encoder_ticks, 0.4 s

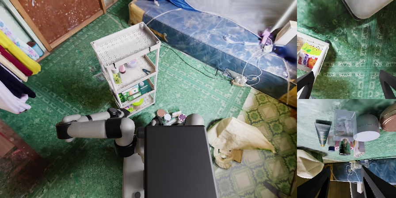R joints -8 -1 -86 -47 -99 67 -87, 309 -88 133, 30 -68 -67, 92 40 0, 43. L joints -57 82 -94 -129 -33 14 -51, 245 241 358, 1 3 -100, -83 55 1, 89. Camera -161 43 1494, 46 0 -89, 0 -100 0
1952,2038,1065,1518,921,2809,1062,43,1394,2976,974,586,1675,2208,1472,89

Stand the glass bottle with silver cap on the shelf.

1982,2016,1159,1589,937,2764,1178,42,1394,2976,974,586,1675,2208,1472,89
